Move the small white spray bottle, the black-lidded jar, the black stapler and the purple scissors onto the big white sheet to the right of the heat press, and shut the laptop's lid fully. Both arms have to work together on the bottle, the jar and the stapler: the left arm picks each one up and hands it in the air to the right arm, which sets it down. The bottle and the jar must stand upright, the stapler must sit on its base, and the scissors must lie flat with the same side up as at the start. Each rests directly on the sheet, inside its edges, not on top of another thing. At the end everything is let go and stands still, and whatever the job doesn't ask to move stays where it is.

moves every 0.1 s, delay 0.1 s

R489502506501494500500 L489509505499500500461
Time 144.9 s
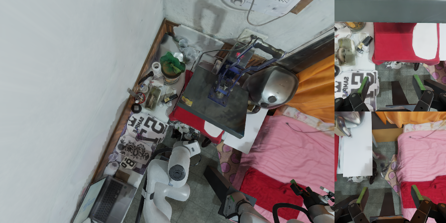C588 R689740153521589541590499457091e613695024 L524741228520589541591499458091e477694087

R479505513501487500500 L479518510499500501461
R479504513502487500500 L479518511499500501463
R475504516503485500500 L473523515499501502480
R473504517504484501500 L470526518
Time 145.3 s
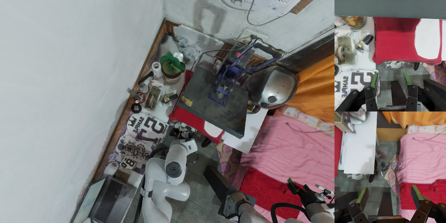C588 R684741156518589543594497467091e616695023 L520746230520589540591498459052e478693088

R473504517504484501500 L469526519
R471505518504483502500 L468530521499501503500
R469505518504482502500 L469532522499501503500
R471504517504483502500 L471530521499501503500
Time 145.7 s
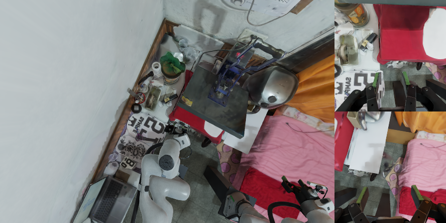C588 R676743160510588546598497483091e622695021 L512754235520590539591498459052e479689092

R471505518504482502500 L472532522499501503500
R470505519504481502500 L472534523499501503500
R473505518504483502500 L475532522499501503500
R472505520504483503500 L476534524499501503500
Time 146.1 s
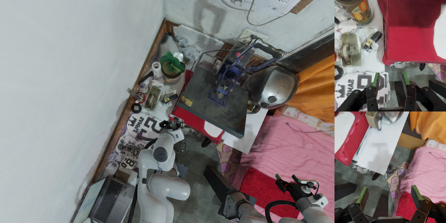C588 R668744165502587550600498501091e629695019 L505764242519590539592498460052e480682101

R471506521503482503500 L477536525499501503500
R473506519503483502500 L480534524499502503500
R472506520503483502500 L484535527499502503500
R471506521503482503500 L487536529499502503500
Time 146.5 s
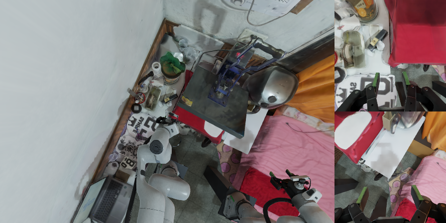C588 R660746170492586551598498518091e637693020 L499774247518591538592499460052e481676113

R473505519502483503500 L489532529499502502500
R472505520502483503500 L491534532
R472504521502482503500 L493535534
R474502521502483502500 L495533533
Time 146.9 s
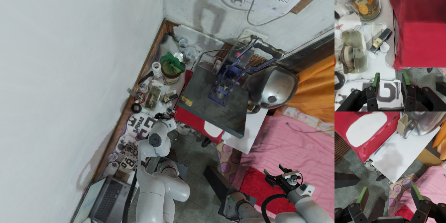C588 R651749174482585550594499535091e646690024 L497784254518591538592499460052e481672128

R474502521502484503500 L497534533499501502500
R476501521502485503500 L498532531
R479501520502486502500 L499529529
R483500518501488502500 L499524526
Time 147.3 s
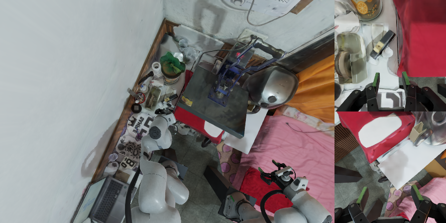C588 R644751179473584548587499550091e653687029 L497795261518591537592498460052e484670145

R485499516501490502500 L499519523
R487498515501491502500 L499514520
R489498513501492502500 L499510517
R491498512501494502500 L499508514
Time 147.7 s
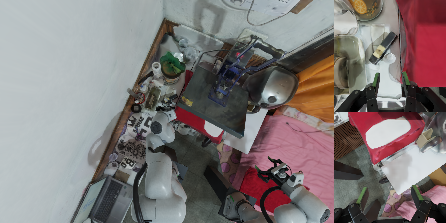C588 R639752181468583545581499558091e658685033 L498801266517592536592498460052e489670155

R492498511501495502500 L499506513501500502500
R492497511501495502500 L499506512
R492497511501495502500 L499506512
R493497511501495502500 L499506512
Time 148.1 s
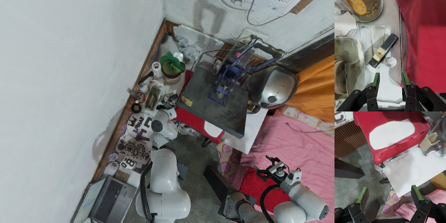C588 R637752183466583544578500562091e660683036 L499803268518591537592498461052e494670160

R495497510501496502500 L498503510
R497497509 L498501508
R499497507 L498499507
R499496507 L499498505
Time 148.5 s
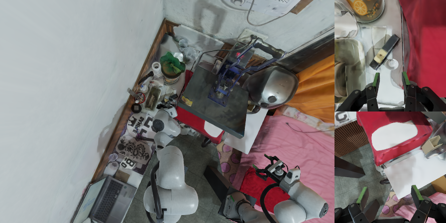C588 R636752184464583543576500564091e661683038 L498804269515592537592501461052e501670163

R499496506 L500498504
R500497505 L500498503
R500499504 L500498503
R500500502 L500499502
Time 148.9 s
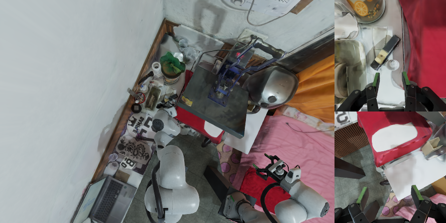C588 R636751185463582543576500565091e661682039 L498804270516591537592500460052e502671163

hold
hold
hold
hold
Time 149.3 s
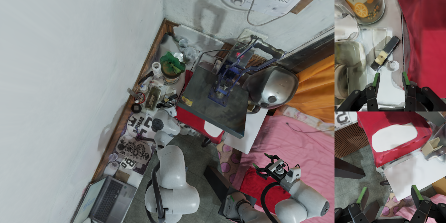C588 R636751185463582543576500565091e661682039 L498804270516591537591500460052e502671163

hold
hold
hold
L503508503500497499500
L506515506500495499500
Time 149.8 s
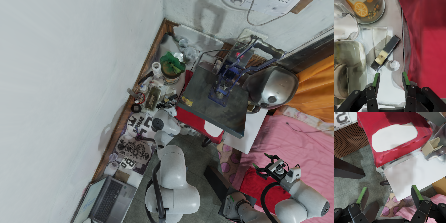C588 R636751185463582543576500565091e661682039 L499804270517591537592499461052e505671165

L507523509500494502500
L506530511499493504500
L501532510498493505500
L497530509498494504500
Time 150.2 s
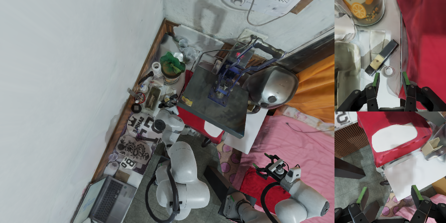C588 R636751185463582543576500565091e661682039 L503810273516590540594498467052e517674169

L494523508498496503500
L494517507
L494511505
L495507503
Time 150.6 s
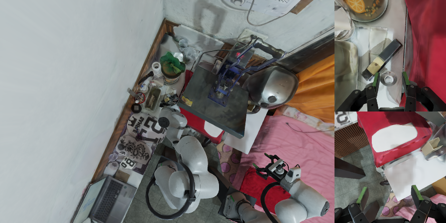C588 R636751185463582543576500565091e661682039 L503816275512591539595500469052e526679175

L496504501
L496503499
L496502499
L496502498
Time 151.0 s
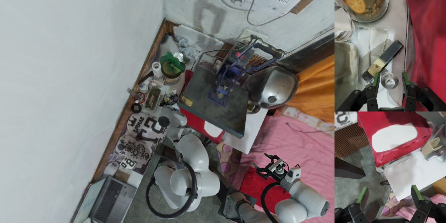C588 R636751185463582543576500565091e661682039 L503816276512591539595501469052e527680176

L496502498500500500460
L497502498500500500460
L498501499500500500460
L499500499500500500466
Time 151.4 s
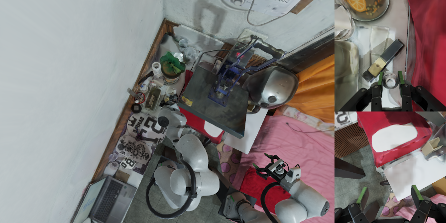C588 R636751185463582543576500565091e661682039 L502817276512591539595500470034e527680177

L500500498500500500467
L500500498500500500467
L500500498
hold
L500500498
L500499498
R491505502501498501471 L498485494499506500490
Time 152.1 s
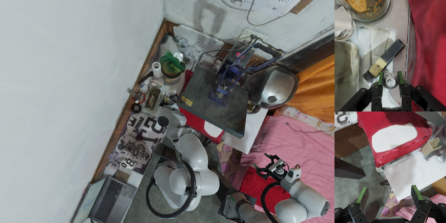C588 R636751186463582543576500565091e662682039 L502817276512591539595500470034e526680176

R482509504503496502471 L496471490498511501490
R481510505503496502472 L497469490498511500490
R474513507503494503490 L499459486498512498490
R471515509503493504500 L502461484498512498490
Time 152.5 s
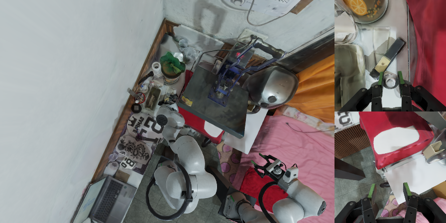C588 R631753186460580545574499567062e663682040 L498810275512593536591505458034e519676172

R478513508502494503500 L506467482498511497490
R482513509501495502500 L510473482499510495490
R479516511501494503500 L512474479500513495490
R484514511501495502500 L512477483501511495490
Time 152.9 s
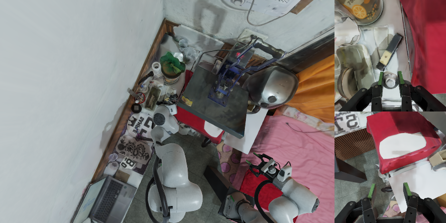C588 R624755187454576545569500572062e668682043 L497802271512595530584506447034e500671162

R478519513501494502500 L506466483502514497490
R483517513500496501500 L504470487502511498490
R476520515501494502500 L502469481502514500490
R470523516502492502500 L500469474502518502490
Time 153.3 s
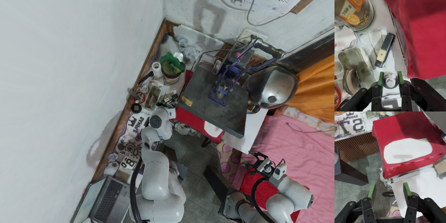C588 R618758188448573544565500576062e673682049 L496794268517593531576507435034e484670151

R464527518503490503500 L502471466502521504490
R461529518503490503500 L503472462504523504490
R461529519503490503500 L512476457504525502490
R463527519502491503500 L521482453503525501490
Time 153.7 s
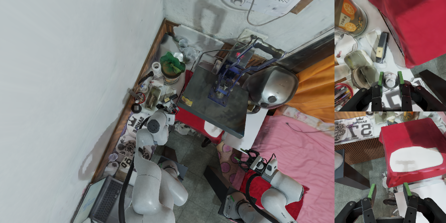C588 R606764191439568542557501582062e680681061 L496785260519593531559514421034e475672138

R473520517502493501500 L522488460502520500490
R478516518502494501500 L528492462501518499490
R480514518502494500500e499497544 L531495462499517499490
R479515519502494501500e499499545 L534497461498517499490
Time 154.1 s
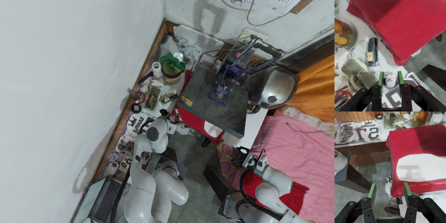C588 R597769193432563538550502587062e686683075 L503782250527592529542516411034e468677125

R477515519503494501500 L536498461498517500490
R477515520503494500500 L538498461498517499490
R476514519503494501500 L539499461497516499490
R482509517503496500500 L532499468497513499490
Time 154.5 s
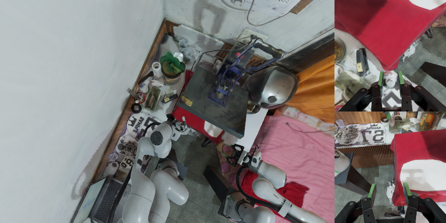C588 R590774195428561534544502590062e688685086 L514781240532592523526514405034e463680119

R482507517503496501500 L533500469497512499490
R481506517503495503500 L535500469497513499490
R478506517504495504500 L539501466496514499490
R481503516504496504500 L533501471496511499490
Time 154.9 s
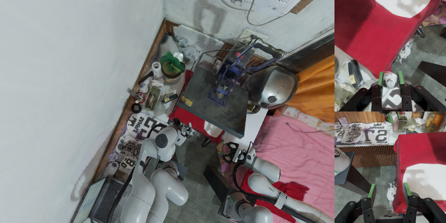C588 R584779197426560530539501592062e689687096 L523781232535592517514513402034e459683117

R479502516504496505500 L534501470495511499490
R478502516503495506500 L536501469495511499490
R476503517504494506500 L541501466494512498490e479510511
R480502517504496505500 L535501471495510498490e481509511
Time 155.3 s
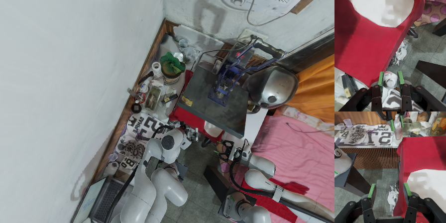C588 R578782198422557527533502594062e690692105 L533781225537592511502511401034e456685118

R479502518504496505500 L536501470494510498490
R478503518504496506500 L537501468493509498490
R478503519504495505500 L538501467493509498490
R481502518504496505500 L534501471493508499490
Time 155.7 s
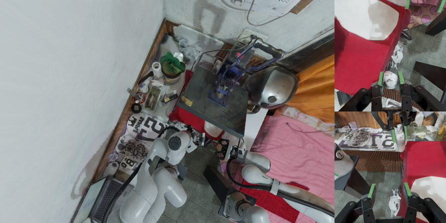C588 R572785200418553523528503596062e692697113 L543781218540592504491508401034e453686123

R484501518504496504500 L529501474494507500490
R487500517504497503500 L524501477494506500490
R490499517504498503500 L520502480494504501490
R492498516504498502500 L517502482494503501490
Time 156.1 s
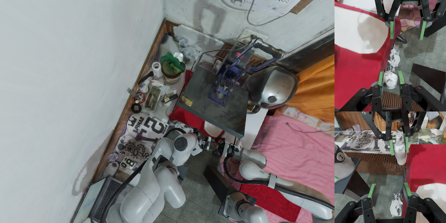C588 R567787201416550520525504597062e692702119 L551781213541591498483506402034e451686127

R493497516505498502500 L514502485495503501490
R494497515505498501500 L511503487495502502490
R495497515504498501500 L510503488495501502490
R495497515504498501500 L509504489495501502490
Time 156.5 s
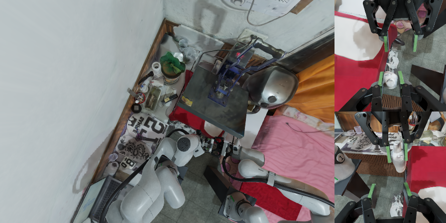C588 R566787202415549519524504597062e692704121 L555781210542591496480505402034e451686129

R495497514504498501500 L509504489495501503490
R495497514504498501500 L508504490495501503490
R497497513504498501500 L506504492495500503490
R498496513504499501500 L503504494496500503490
